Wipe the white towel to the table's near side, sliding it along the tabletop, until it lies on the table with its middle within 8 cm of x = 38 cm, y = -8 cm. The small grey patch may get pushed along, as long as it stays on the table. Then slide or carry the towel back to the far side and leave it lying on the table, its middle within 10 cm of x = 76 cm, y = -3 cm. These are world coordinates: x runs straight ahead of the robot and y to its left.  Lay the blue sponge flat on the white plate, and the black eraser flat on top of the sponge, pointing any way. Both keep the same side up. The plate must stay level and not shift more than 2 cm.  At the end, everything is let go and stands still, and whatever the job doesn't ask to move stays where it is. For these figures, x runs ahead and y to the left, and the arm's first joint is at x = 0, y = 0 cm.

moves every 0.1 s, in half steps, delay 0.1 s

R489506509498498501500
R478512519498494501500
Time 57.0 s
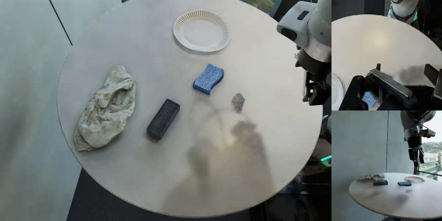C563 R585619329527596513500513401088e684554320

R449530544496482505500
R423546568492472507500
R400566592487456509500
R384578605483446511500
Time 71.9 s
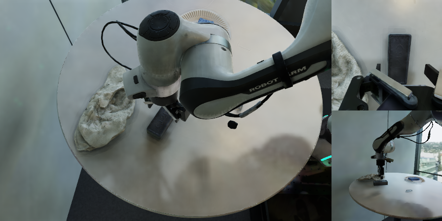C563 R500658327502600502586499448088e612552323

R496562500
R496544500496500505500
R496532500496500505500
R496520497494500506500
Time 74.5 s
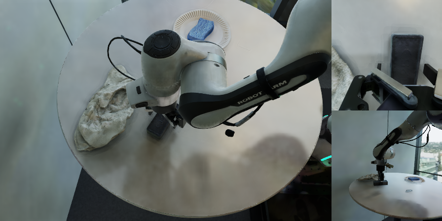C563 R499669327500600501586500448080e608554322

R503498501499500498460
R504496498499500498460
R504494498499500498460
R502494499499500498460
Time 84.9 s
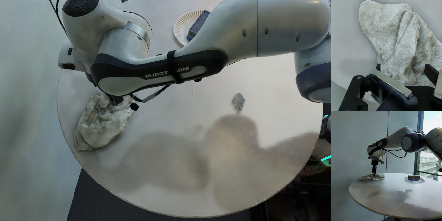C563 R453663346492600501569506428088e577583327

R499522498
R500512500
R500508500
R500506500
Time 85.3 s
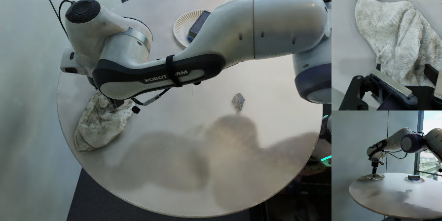C563 R453666345492600501569506428088e577584327

R500504500
R500504500
R502502499
R505500497
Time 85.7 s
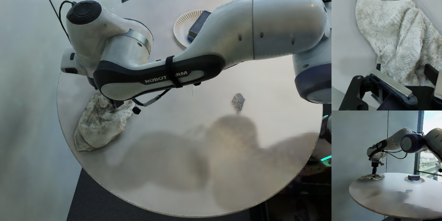C563 R453666346491600501569507428088e577584327

R506496499
R506496499
R506498499
R504498500
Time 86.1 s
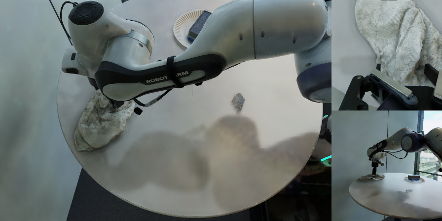C563 R453667345490600501569508428088e577583327

hold
hold
hold
hold
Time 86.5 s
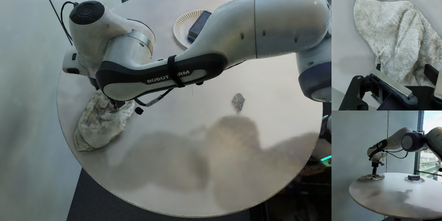C563 R453666345490600501569507428088e578582327

hold
R498498501501500502460
R498496501501500502460
R500494500500500500460
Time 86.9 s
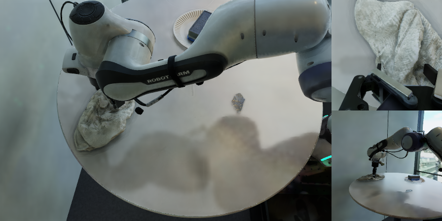C563 R453666345490600501569508428081e578582327

R500494500500500500460
R502498499502500499460
R503500501501500497460
R504502498501500497460
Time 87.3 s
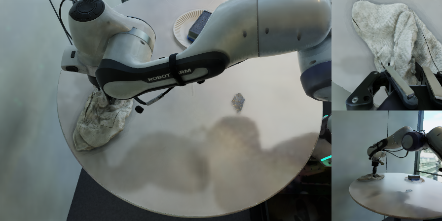C563 R453664345489599501569509429042e578581327

R504508500500502496463
R514508501500502496464
R523506501500502496464
R549504502
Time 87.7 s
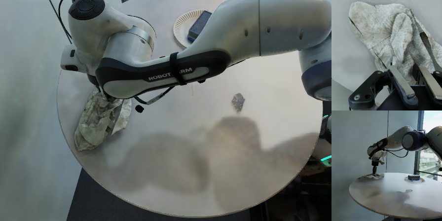C563 R453663345489599502570509429037e579580327

R573502503
R607502503
R636502502
R659500502499504498490
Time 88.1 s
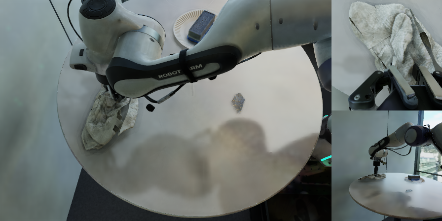C563 R458663346489599502569509428037e583575326

R674500500
R681500501
R683500500499506498490
R679498502499508498490
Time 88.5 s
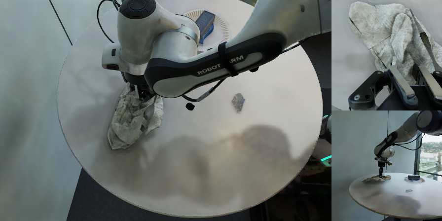C563 R481663346490599502569508428037e600559326

R675498502498508501490
R669498505498510501490
R667500508498512501490
R663500513498512501490
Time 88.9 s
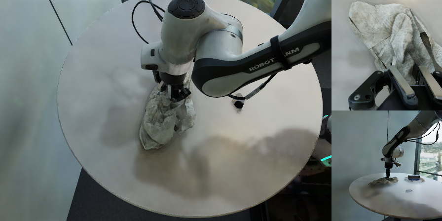C563 R505663346491600502569508428037e619550328

R660500517499512503490
R655502524499512503490
R652502530499512503490
R634504536498512501490
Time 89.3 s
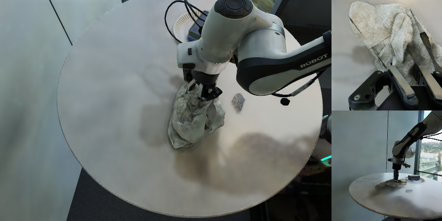C563 R527663347490600502569508428037e639545329

R616504536498512501490
R586504532498512501490
R562506530500510500490
R535504526500510500490
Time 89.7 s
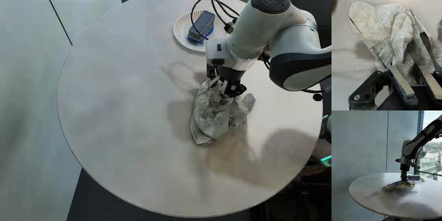C563 R544663350490599502567509427037e655545330

R517504523499508498490
R506504524499510498490
R502504524499510498490
R499504523499510498490
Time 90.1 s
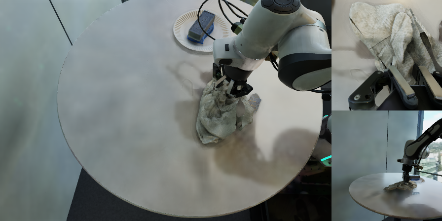C563 R547663350489599502567509427037e660546330

R499502523499508498490
R499502523499508498490
R497502520501506497490
R498502517501506497490
R497502515
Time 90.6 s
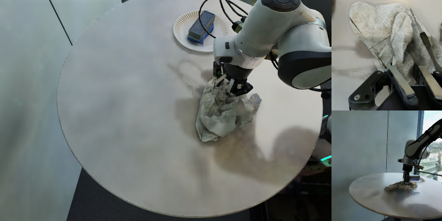C563 R548663351489599502566509425037e660546330

R496502514
R495502512
R495502512
R494502510
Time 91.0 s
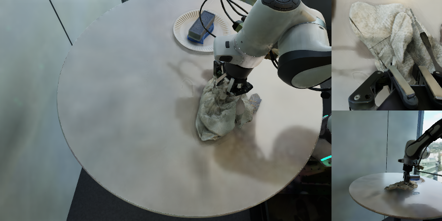C563 R548663352489599502565508425037e660546330

R496502509
R495502507
R497502504
hold
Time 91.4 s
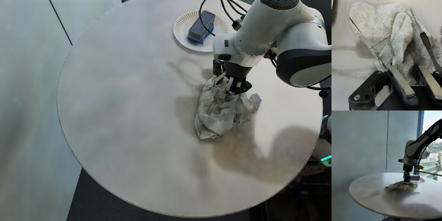C563 R547663353489599502564508424037e659546330

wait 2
R490498499
R482494496
R457492489
R437488480
R401490470
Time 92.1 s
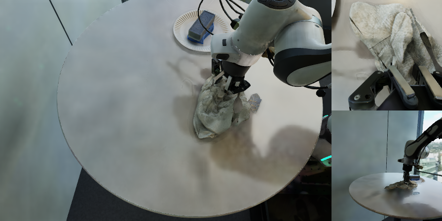C563 R546663354490599503564509424037e656546330

R375490460
R350492455
R334492457
R327492461
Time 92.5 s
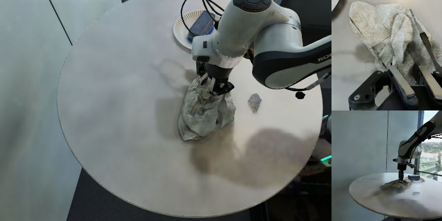C563 R535663352491599504564509424037e646545330

R326492466
R328492469
R329492471
R327492472
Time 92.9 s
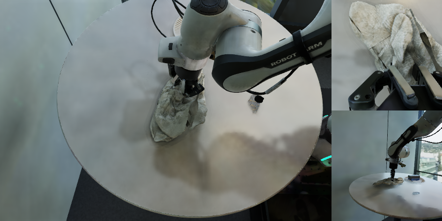C563 R510663351490599504563510423037e623548329

R327492472496496500490
R324492471494496501490
R324494471494494501490
R328494469494494501490
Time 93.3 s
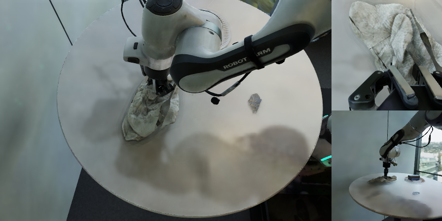C563 R492663352491599505562510422037e607554327

R330494470494494501490
R347494468492494502490
R363494466492494502490
R391494464492494502490
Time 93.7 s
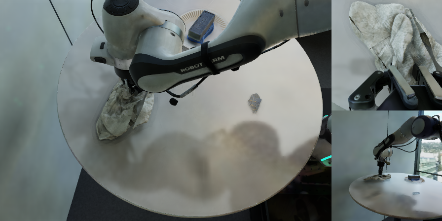C563 R469663353491599506562510422037e590567327

R412494462492494502490
R438494461490494503490
R454494459490494503490
R468494458490494503490
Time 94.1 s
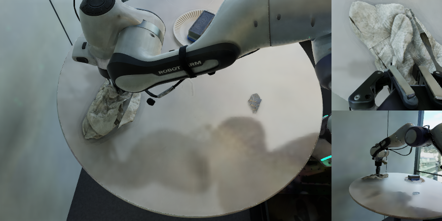C563 R460663353492599507562510422037e582576328

R477492458490494503490
R480492456490494503490
R483492457490494503490
R483492457490494503490
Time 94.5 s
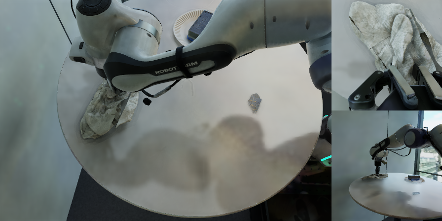C563 R458663353492599506562510422037e581578328

R485494460490494503490
R491494471494494501490
R498494483
R502494495
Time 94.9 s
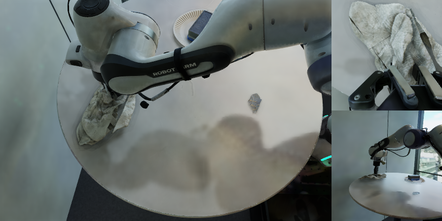C563 R456663348490600502564508423037e580579328

R503494501
R504492503
R503492505
R503494505
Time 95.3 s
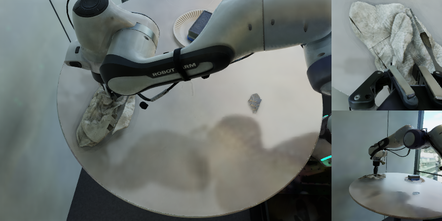C563 R456663347491600502564507424037e580579328

R502494504
R502494504
R502494504
R502494504
R501494502
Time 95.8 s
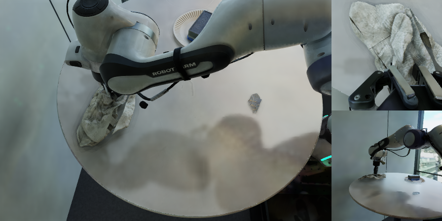C563 R456663348491600502564507424037e580579328

R503494501
R503496501
R503496501
R503496501
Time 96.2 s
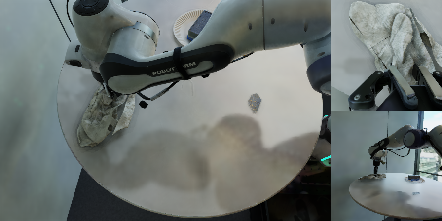C563 R456663348491600502564507424037e580579328

R503496501
hold
hold
hold
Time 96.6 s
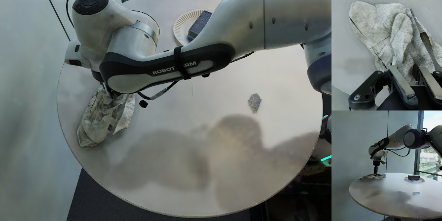C563 R456662348490600502564507424037e580579328

hold
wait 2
R503502501501500502540
R503500501501500502540
R503500501501500502540
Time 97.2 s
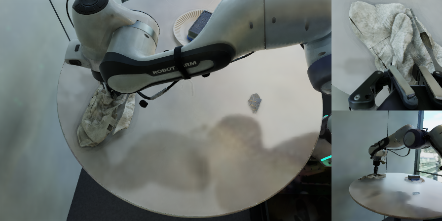C563 R456662348491600502564507424042e580578328

R500498500501500502540
R500484500501500502533
R497468499501500502524
R505430497500500500515
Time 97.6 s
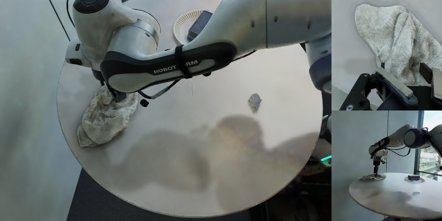C563 R457662348491600502564508424073e581578328

R516394496500500500507
R536380494
R552378494
R553410493
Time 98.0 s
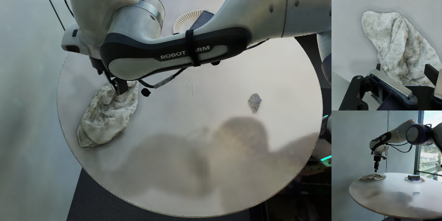C563 R459647348490599502565508424088e585573328

R552442492
R536478491
R521500493
R510510492
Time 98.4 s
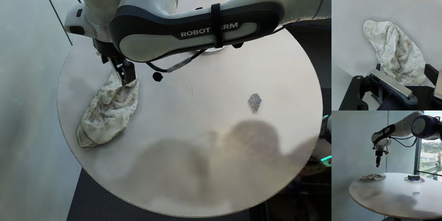C563 R466636348489599502565508424088e591566328

R503510494
R500506496
R497502495
R496500497
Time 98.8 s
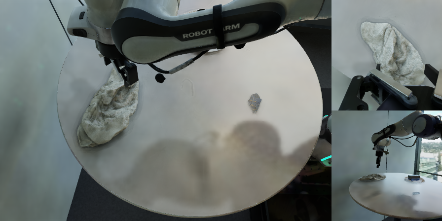C563 R467637348490600502565507424088e592565328

R495500498
hold
R496500502
R496500502
R496500502
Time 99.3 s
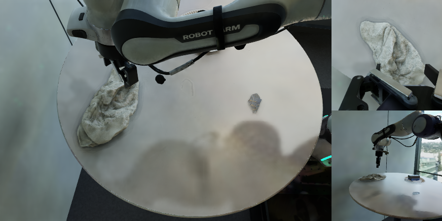C563 R467637347490600502565508424088e592565328

R496500502
R496500502
hold
hold
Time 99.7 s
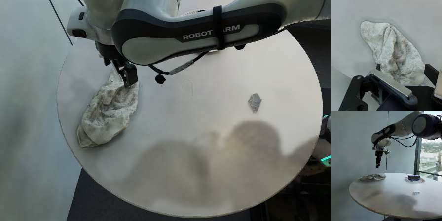C563 R467637347490600502564508424088e592565328

hold
hold
hold
hold
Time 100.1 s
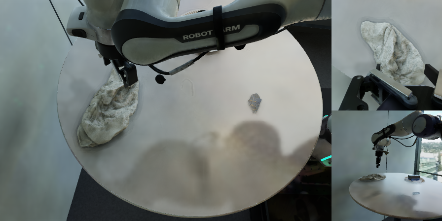C563 R466637347490599502564508424088e592565328

hold
hold
hold
hold
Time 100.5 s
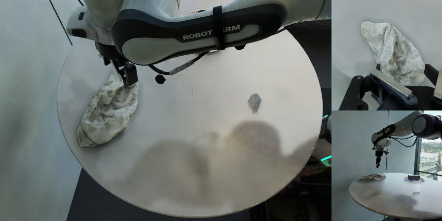C563 R466637347490599502564508424088e592565328

hold
hold
hold
hold
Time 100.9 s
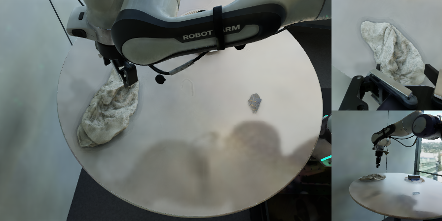C563 R466637347490599502564508424088e592565328

done
